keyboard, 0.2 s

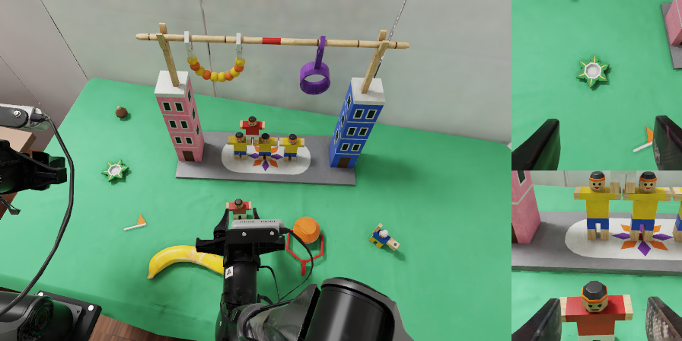R -30 633 266, -2 33 94, 100 0 3, 48. L -341 454 282, 7 77 64, 99 1 -11, 51. Camera 724, 0 86 51, 100 0 0

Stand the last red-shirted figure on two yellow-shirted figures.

R> a1 f4 w9 x1
